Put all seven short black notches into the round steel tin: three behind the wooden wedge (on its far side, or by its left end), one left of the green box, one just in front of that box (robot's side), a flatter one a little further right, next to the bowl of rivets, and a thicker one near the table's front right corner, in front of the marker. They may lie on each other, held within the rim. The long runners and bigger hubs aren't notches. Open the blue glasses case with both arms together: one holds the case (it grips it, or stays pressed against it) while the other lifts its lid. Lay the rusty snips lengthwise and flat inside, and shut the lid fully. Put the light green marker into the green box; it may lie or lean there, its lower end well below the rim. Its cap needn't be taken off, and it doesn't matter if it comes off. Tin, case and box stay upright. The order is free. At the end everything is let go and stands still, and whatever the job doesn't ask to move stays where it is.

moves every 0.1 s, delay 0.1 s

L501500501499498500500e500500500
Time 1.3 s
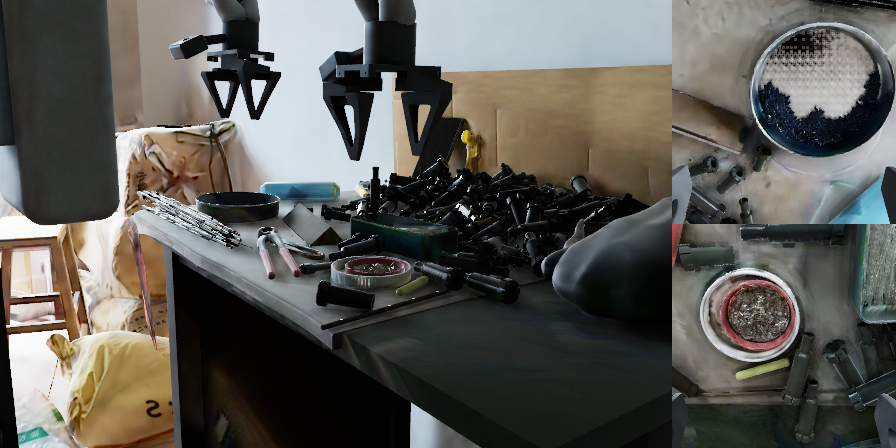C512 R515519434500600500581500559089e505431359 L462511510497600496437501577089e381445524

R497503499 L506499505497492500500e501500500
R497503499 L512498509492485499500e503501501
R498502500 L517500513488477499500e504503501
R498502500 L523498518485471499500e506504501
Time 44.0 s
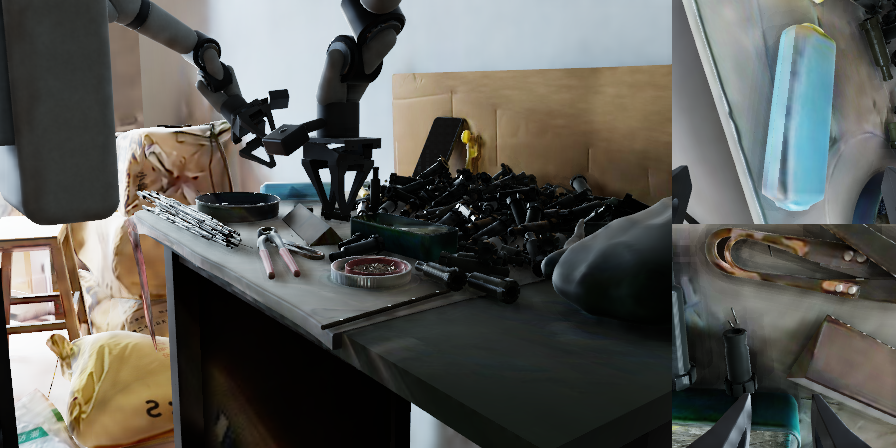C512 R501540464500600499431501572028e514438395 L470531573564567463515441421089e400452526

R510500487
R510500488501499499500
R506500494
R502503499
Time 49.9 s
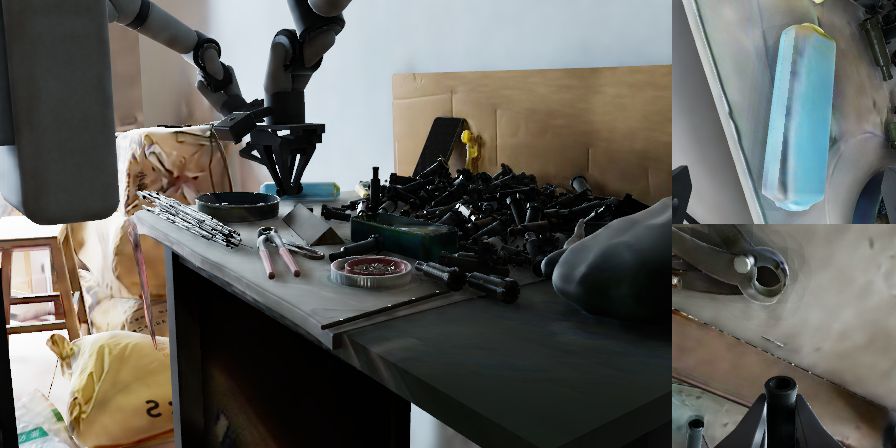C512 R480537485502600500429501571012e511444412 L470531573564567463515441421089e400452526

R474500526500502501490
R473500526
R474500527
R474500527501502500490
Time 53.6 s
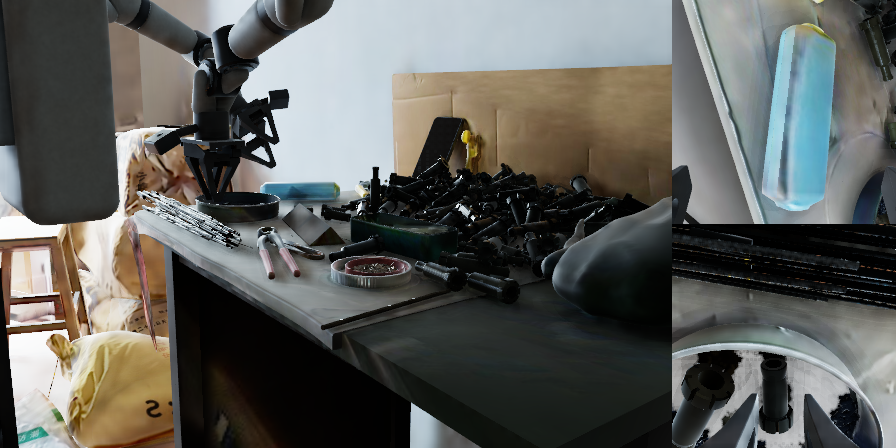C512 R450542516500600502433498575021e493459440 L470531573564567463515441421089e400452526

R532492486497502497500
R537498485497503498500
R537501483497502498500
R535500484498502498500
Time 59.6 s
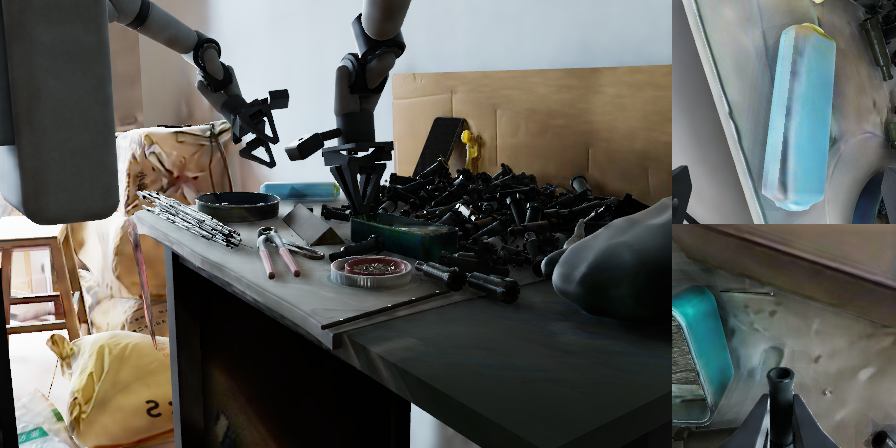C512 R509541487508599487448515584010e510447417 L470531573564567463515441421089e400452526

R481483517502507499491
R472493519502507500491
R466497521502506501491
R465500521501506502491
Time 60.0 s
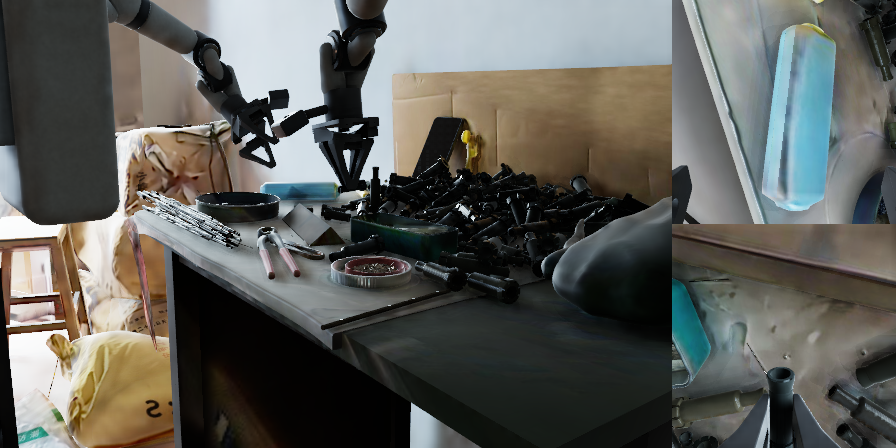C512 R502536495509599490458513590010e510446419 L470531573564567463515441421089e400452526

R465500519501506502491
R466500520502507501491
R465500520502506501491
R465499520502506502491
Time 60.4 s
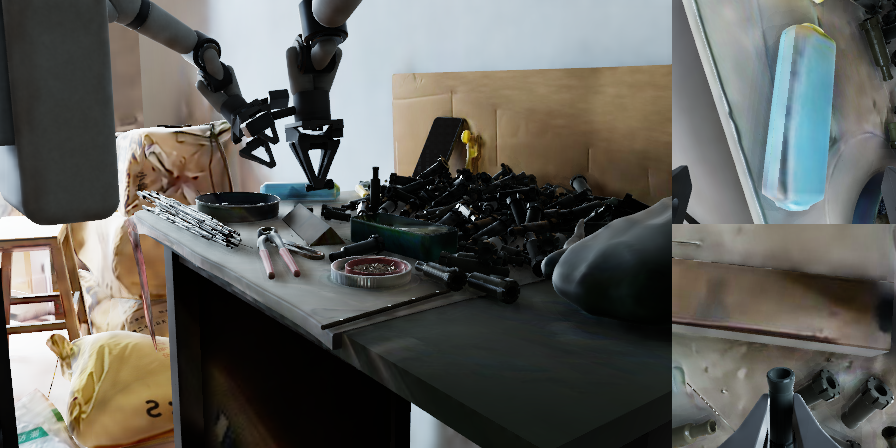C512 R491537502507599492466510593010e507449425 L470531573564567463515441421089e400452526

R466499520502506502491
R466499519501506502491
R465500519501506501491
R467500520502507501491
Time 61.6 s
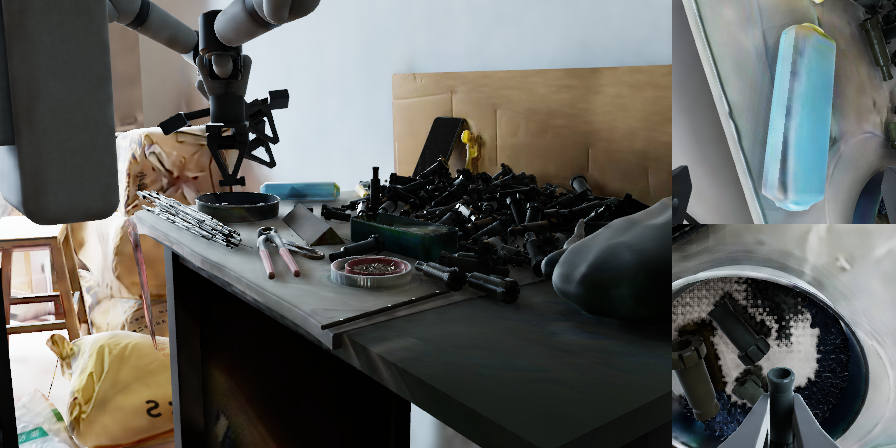C512 R455539524501600500491501600010e489461444 L470531573564567463515441421089e400452526

R492513504501502501491
R494506504
R497505503
R500506501
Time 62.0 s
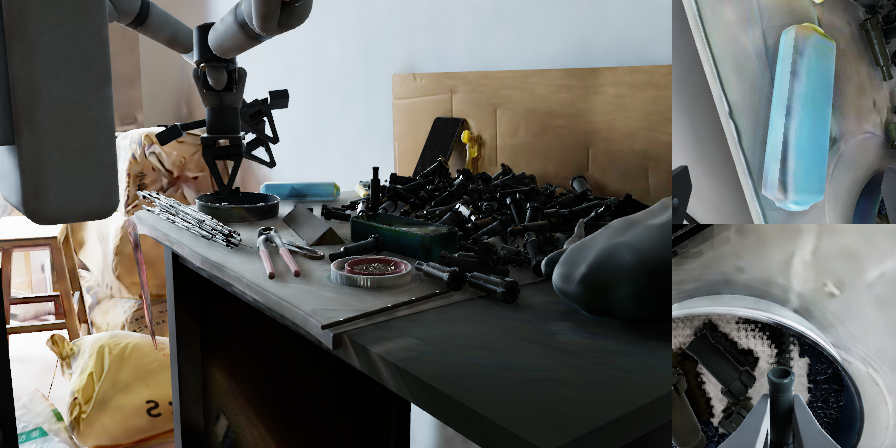C512 R453544525500600500493500600010e486463446 L470531573564567463515441421089e400452526

R499507500
R499505501
R499504501
R499504502
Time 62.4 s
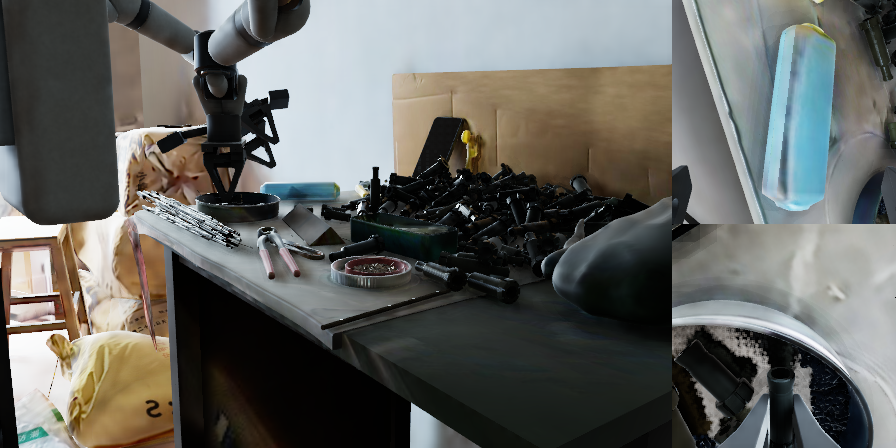C512 R453547525501600500494500600010e485465446 L470531573564567463515441421089e400452526

R499504502
R498504501
R498501501
R499500501500499500514
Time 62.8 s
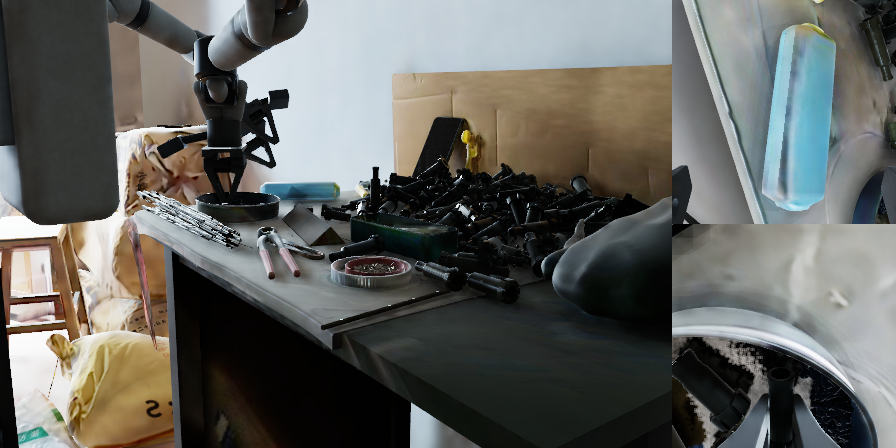C512 R453549525501600500494500600010e484466446 L470531573564567463515441421089e400452526

R499499501500499500510
R499499501500500500507
hold
hold
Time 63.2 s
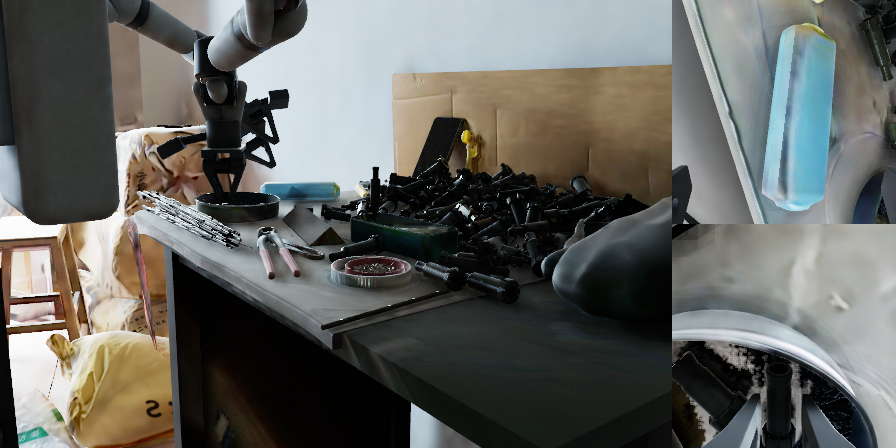C512 R453549525501600500494500600019e484466446 L470531573564567463515441421089e400452526

hold
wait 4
R500487500
R500476500
R511474497500503500513
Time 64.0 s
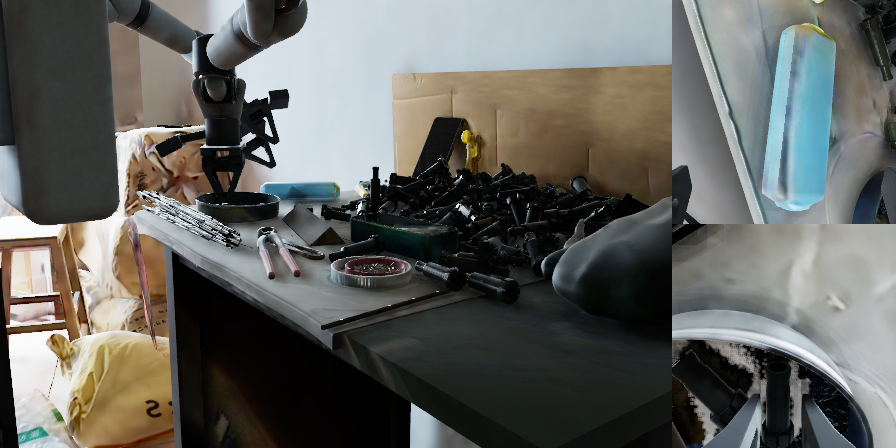C512 R453546525501600501493500600019e485465446 L470531573564567463515441421089e400452526

R522481492500506500513
R535495486498509499508
R539502484498510499500
R537502485499509500500
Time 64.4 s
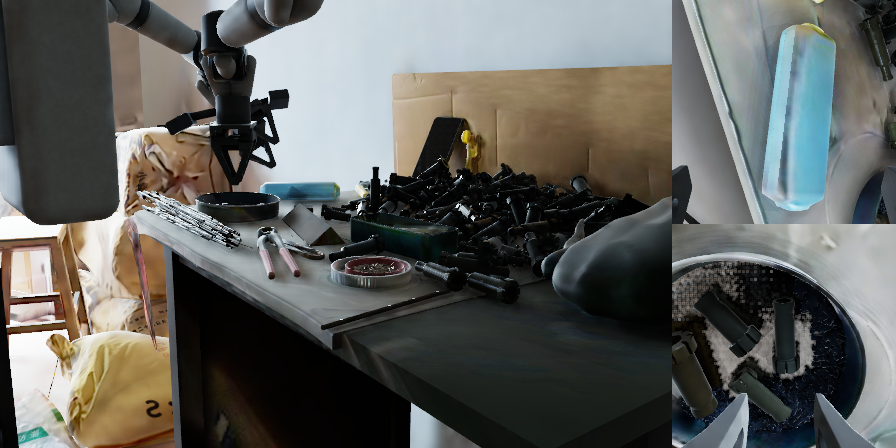C512 R460539523501600501501499600031e491461443 L470531573564567463515441421089e400452526

R534500486500509500500
R535500487500510500500
R535501487500509500500
R536501487500509499500
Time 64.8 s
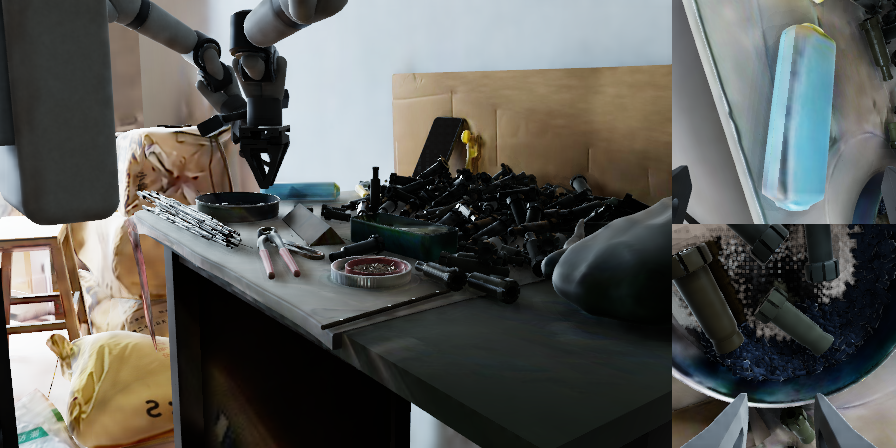C512 R473540518500600500513500599031e497461436 L470531573564567463515441421089e400452526

R535500487500510499500
R534499488500510500500
R534499488500509500500
R535500487500509500500
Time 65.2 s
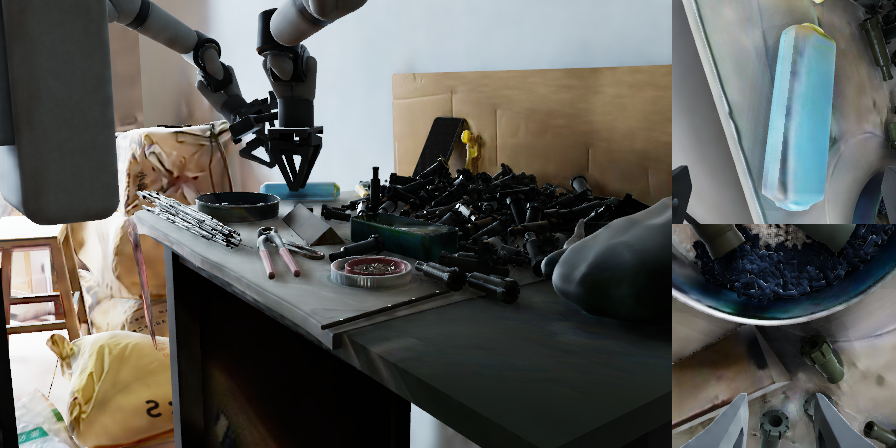C512 R486540513501600500525500597031e502460430 L470531573564567463515441421089e400452526

R532500488500509500500
R522500492501506500500
R517500494501505500500
R515501495500504500500
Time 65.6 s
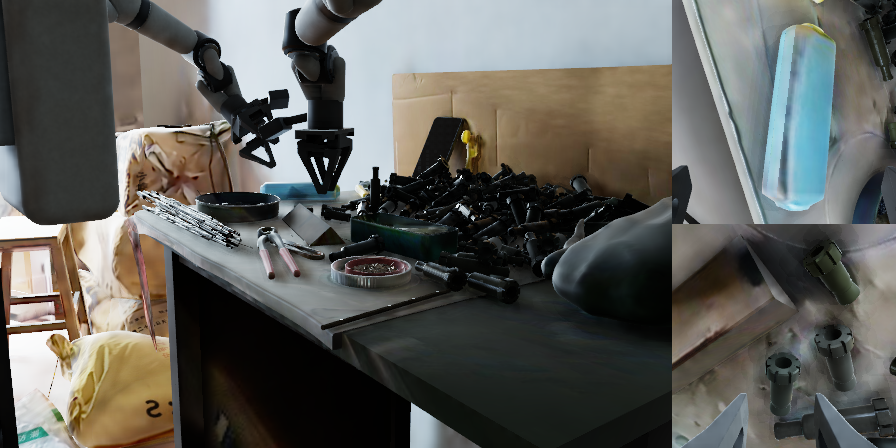C512 R496540509501600500535500594031e505459426 L470531573564567463515441421089e400452526

R516501494500505500500
R513502495500504500500
R510501496
R505504498
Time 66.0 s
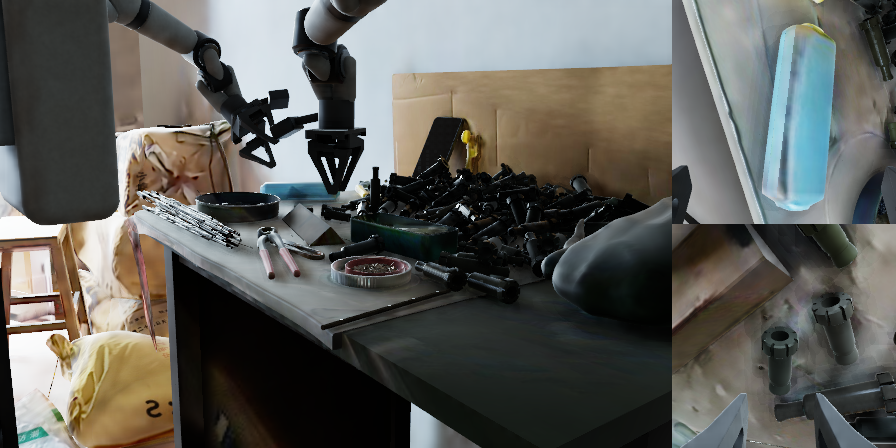C512 R501540508501600500539500592031e506459424 L470531573564567463515441421089e400452526

R503506499
R503506499
R501506499
R501506500
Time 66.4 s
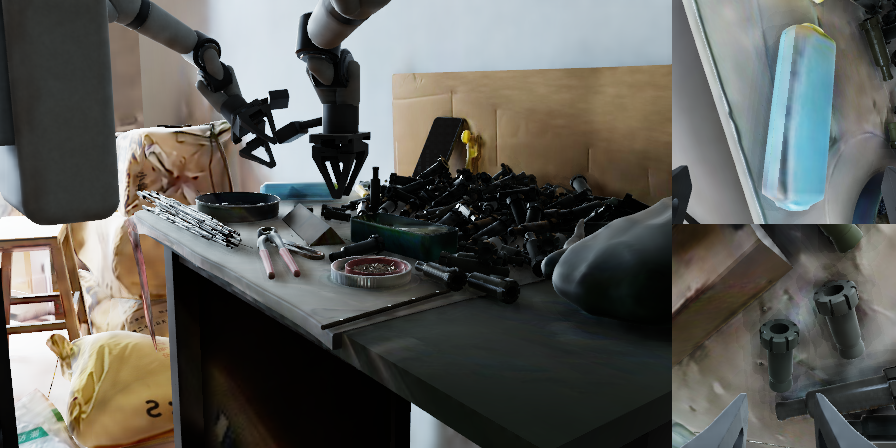C512 R502542507501600499540500592031e506460424 L470531573564567463515441421089e400452526

R501506499
R499506500
R499503502
hold
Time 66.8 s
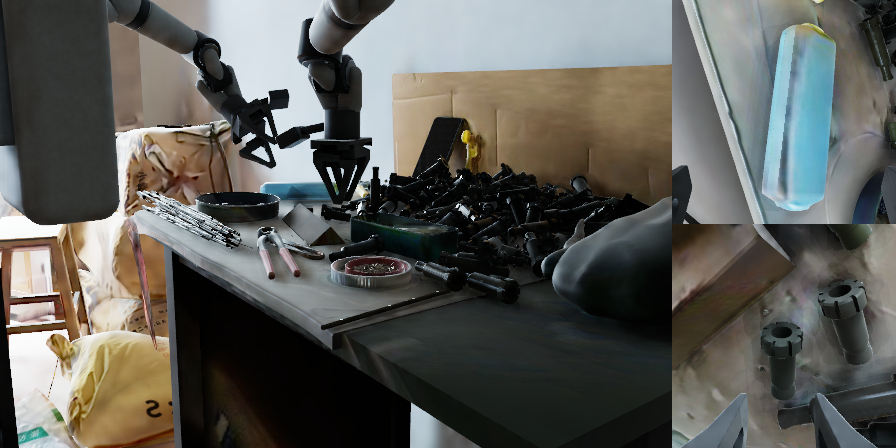C512 R502544507500600499541501591031e506461424 L470531573564567463515441421089e400452526

hold
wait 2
R500506500501499500500
R500510500501498500500
R500512499500498500500
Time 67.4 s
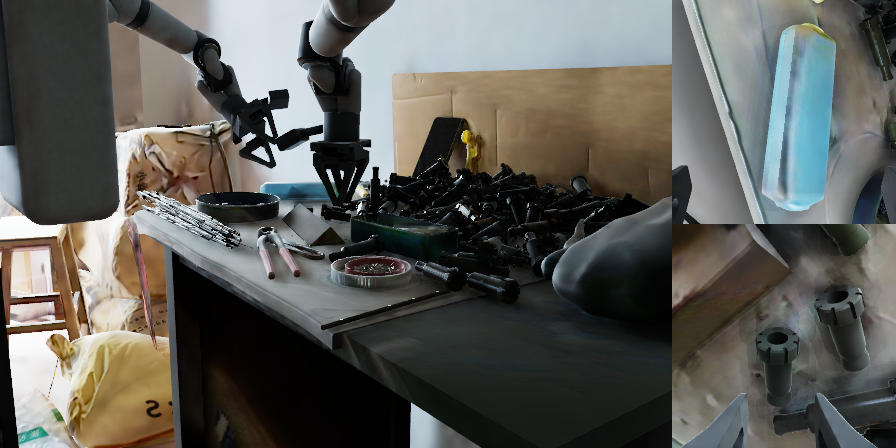C512 R502545507501600500540500592031e505462424 L470531573564567463515441421089e400452526

R500506500
R499504500
R499505500
R499507499
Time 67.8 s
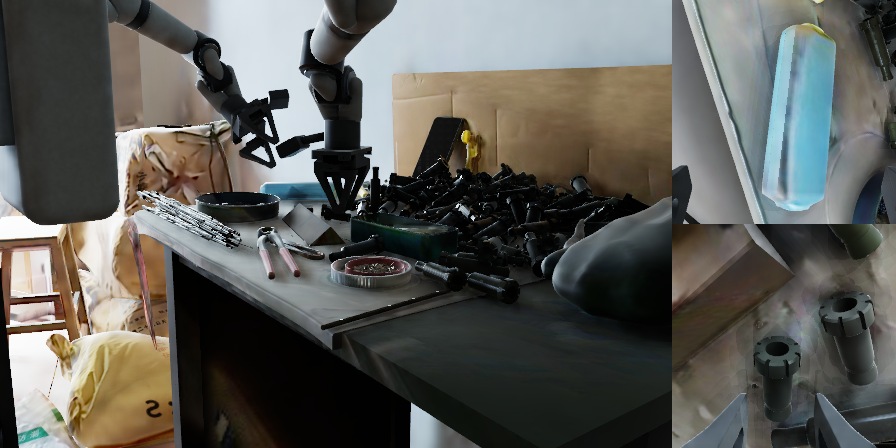C512 R503548507501600500538499592031e505463424 L470531573564567463515441421089e400452526

R499507499
R499506500
R499505500
R499504500
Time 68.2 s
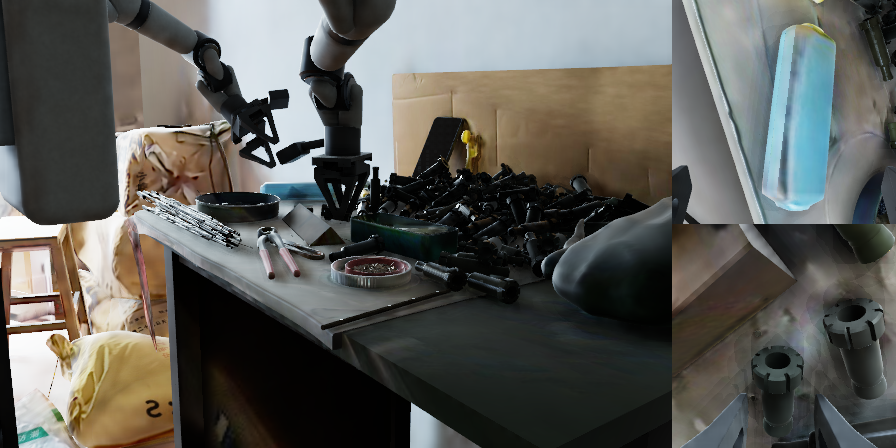C512 R503550507501600500539500592031e504464425 L470531573564567463515441421089e400452526

R499502500
R500501500500500500469
R500501500500500500469
R500501500500500500484
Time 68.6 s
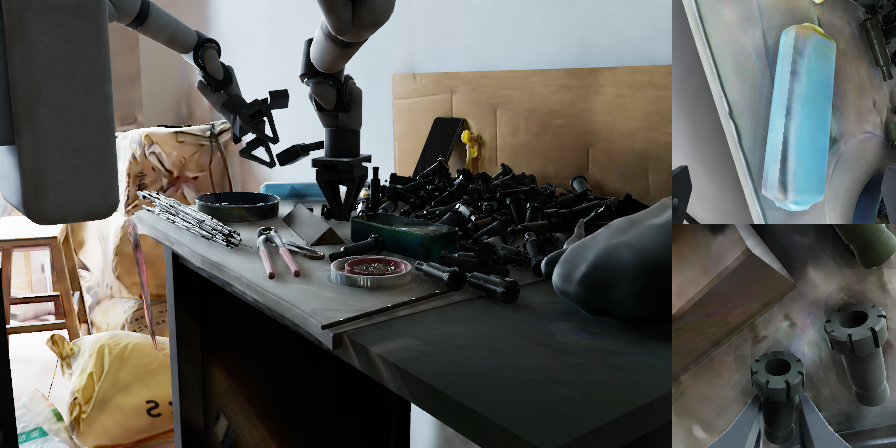C512 R503551507501600500538500592013e504465425 L470531573564567463515441421089e400452526

R500501500500499500488
R500501499500500500488
R500501499500500500488
hold
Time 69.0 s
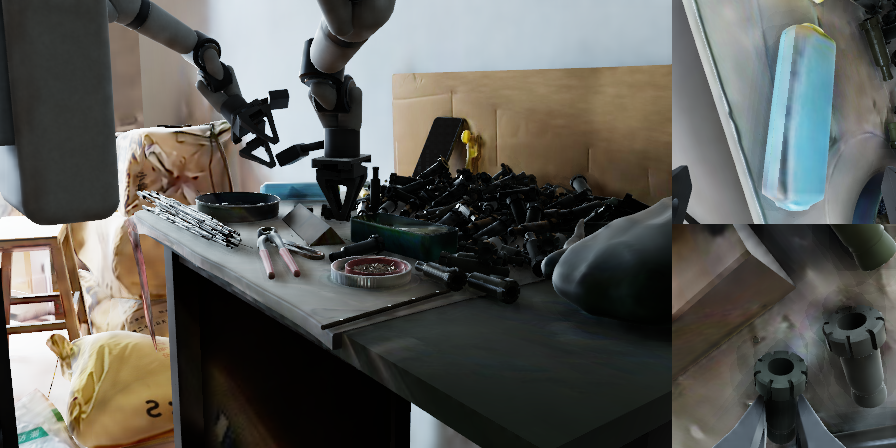C512 R503551507501600501538499593013e504464425 L470531573564567463515441421089e400452526

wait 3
R499489500
R499477500
R501467500
R505463500
R496471504499500499490
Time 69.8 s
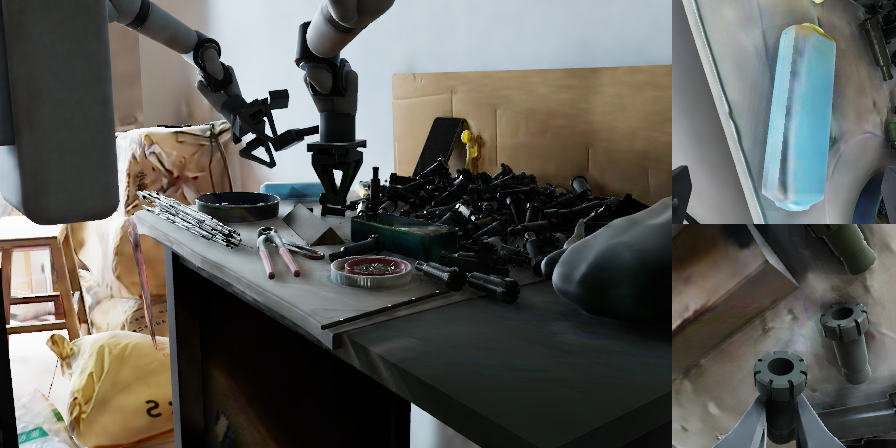C512 R501543508501600501537499593013e505461424 L470531573564567463515441421089e400452526

R485479508499498500490
R475489512500496500490
R466495515500495501490
R466498515500495500490
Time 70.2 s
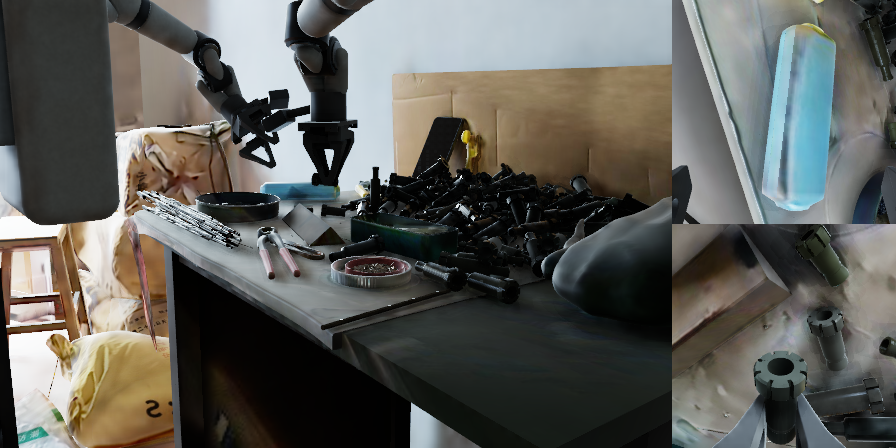C512 R495537510501600500534499594013e505458426 L470531573564567463515441421089e400452526

R467499515500495500490
R469501513499496500490
R469500514499496501490
R468499514500496500490
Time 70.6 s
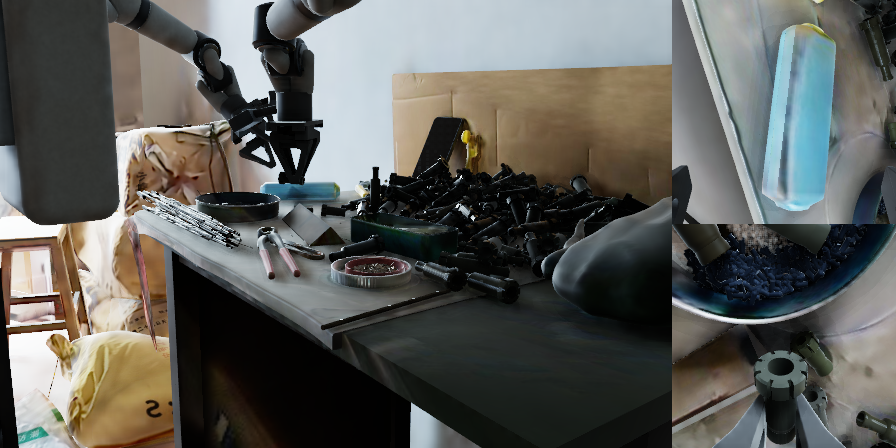C512 R482537516501600501528499596013e500459433 L470531573564567463515441421089e400452526

R468500514500495500490
R468502514500495500490
R472502513500496500490
R480501508499497501490
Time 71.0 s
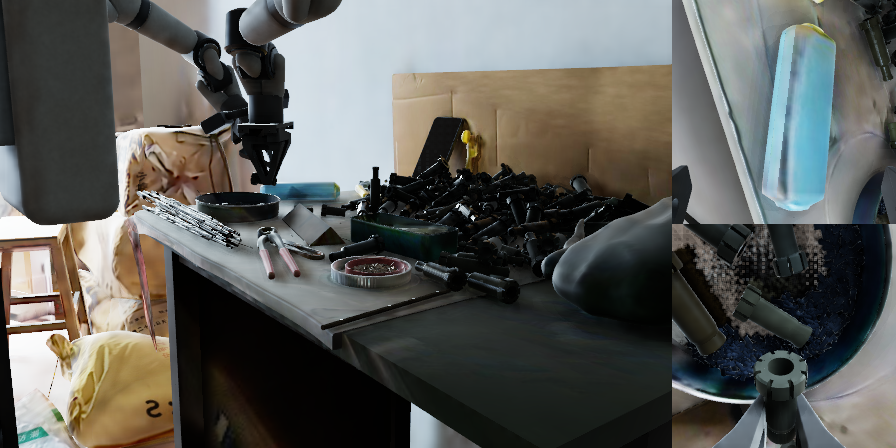C512 R469539522501600501521499598013e494461440 L470531573564567463515441421089e400452526

R490506505
R496512502
R496514501
R496506503
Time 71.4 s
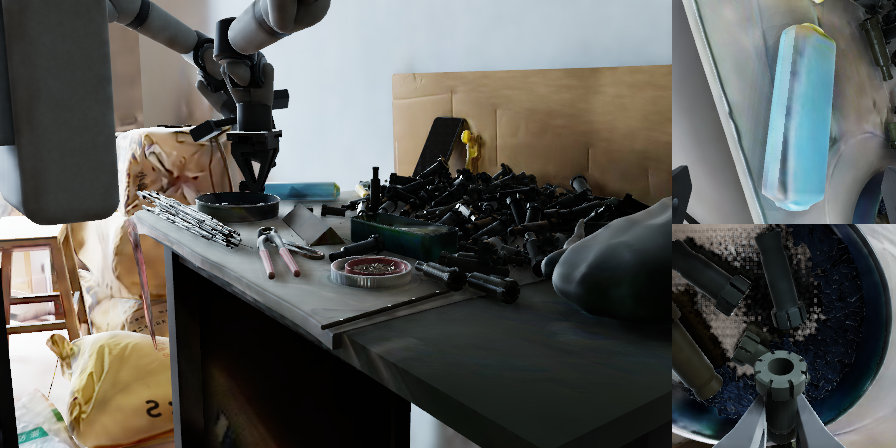C512 R466543522500600499521501598013e491463442 L470531573564567463515441421089e400452526

R498504503
R499505503
R500507501
R499505501
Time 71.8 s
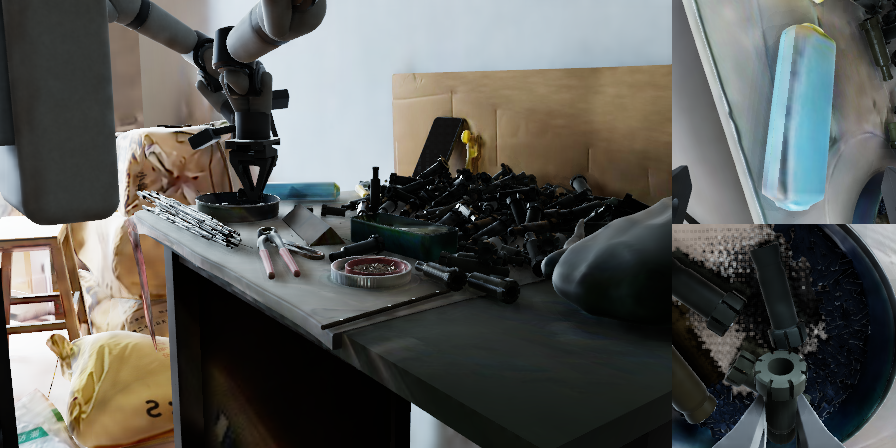C512 R466546523500600499521501598013e489465443 L470531573564567463515441421089e400452526

R499503502
R499503502
R500503502
R500505501
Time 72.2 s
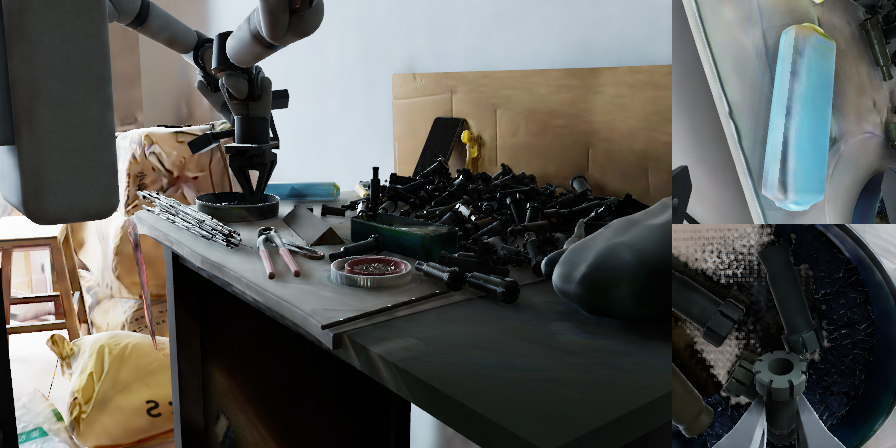C512 R465547523500600500520500598013e488466443 L470531573564567463515441421089e400452526

R501504499500499500514
R500503499500499500510
R502503498500500500508
R502501499
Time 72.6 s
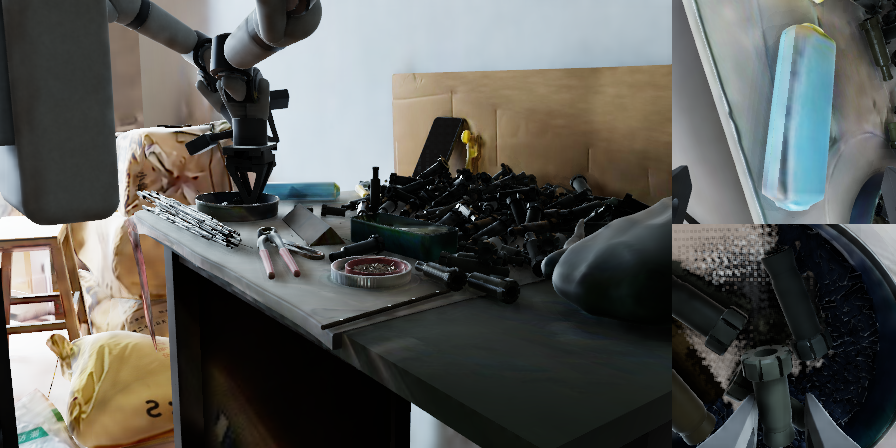C512 R464548524500600501519499598022e488466443 L470531573564567463515441421089e400452526

R502500499
R503501499
R504501499
R502500499
hold
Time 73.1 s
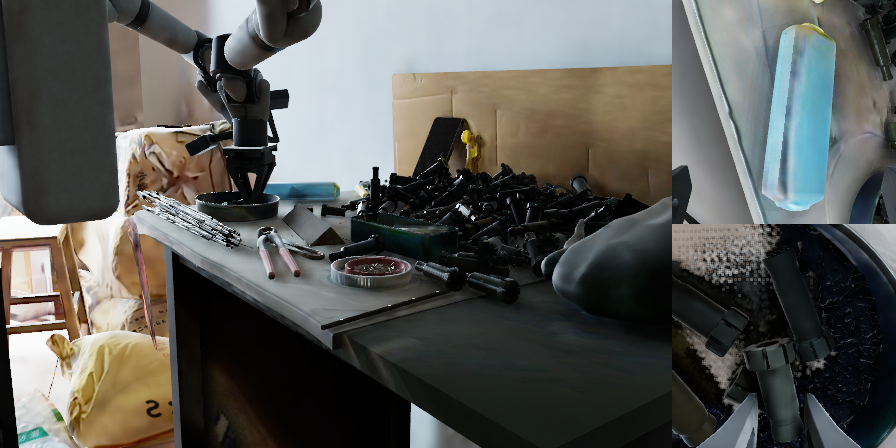C512 R464548524500600501519499598022e488466443 L470531573564567463515441421089e400452526

hold
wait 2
R501487500
R500475500
R513473500500498499510
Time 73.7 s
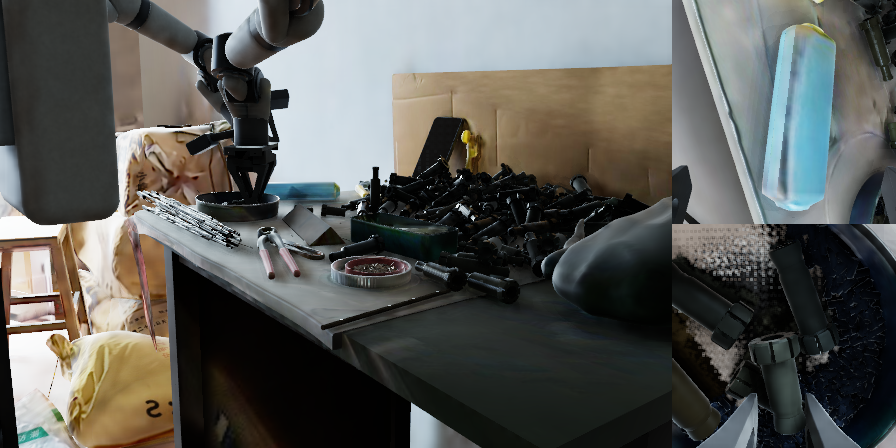C512 R465546523501600501519499598022e489466442 L470531573564567463515441421089e400452526

R521479499500496500510
R532491494499496500506
R536498492499495500500
R536500492499495500500
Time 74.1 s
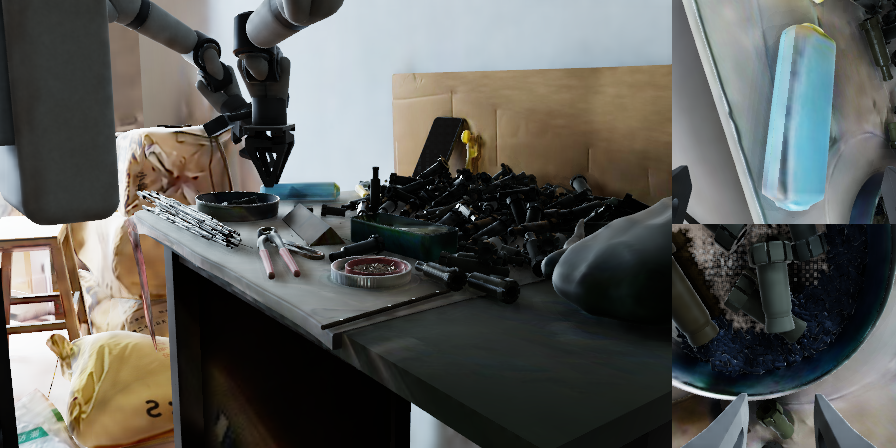C512 R475540522501600501514499599031e495461439 L470531573564567463515441421089e400452526

R534499494500495500500
R534499495500495500500
R532499496500495500500
R522499498
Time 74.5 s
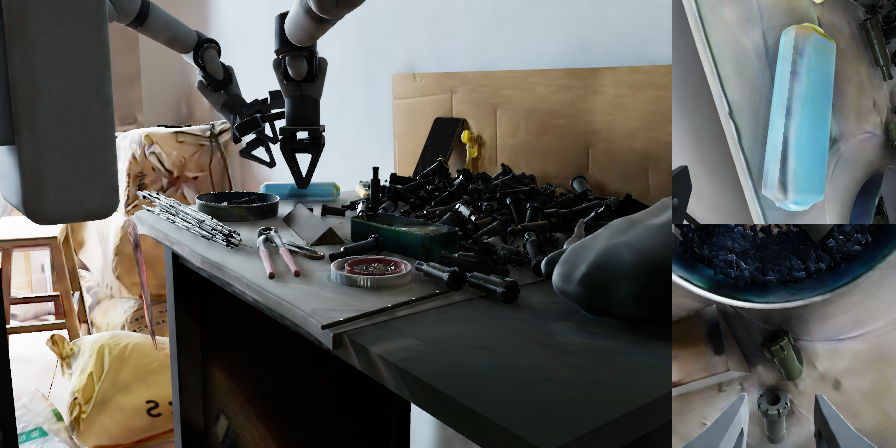C512 R490540519500600500505500600031e500459434 L470531573564567463515441421089e400452526

R516499500501497499500
R514500500501496500500
R516499500
R515500499500499500500
